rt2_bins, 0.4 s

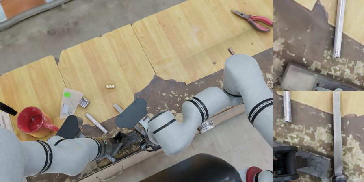R 220 -42 23, 10 3 -99, 34 -94 0, 46. L 238 46 41, 0 -35 -94, 44 -84 32, 0. Camera 135 44 911, 27 -13 -95, -43 -90 0

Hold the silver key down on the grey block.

0 128 128 125 128 128 128 68 128 128 124 128 128 128 255
